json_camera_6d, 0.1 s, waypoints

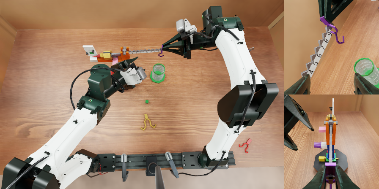R 90 -183 598, -96 9 28, 1 -94 33, 11. L -14 -114 602, 68 -59 44, 48 81 34, 51. Camera 785, -1 -32 -95
{"right": {"position": [0.090, -0.183, 0.598], "rotation": [-0.290, -0.316, -0.903, 0.009, -0.945, 0.327], "gripper": 0.011}, "left": {"position": [-0.014, -0.114, 0.602], "rotation": [0.558, 0.017, -0.830, 0.480, 0.809, 0.339], "gripper": 0.051}}

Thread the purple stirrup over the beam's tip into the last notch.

{"right": {"position": [0.091, -0.183, 0.596], "rotation": [-0.285, -0.322, -0.903, 0.011, -0.943, 0.333], "gripper": 0.000}, "left": {"position": [-0.014, -0.114, 0.602], "rotation": [0.557, 0.023, -0.830, 0.474, 0.812, 0.340], "gripper": 0.052}}
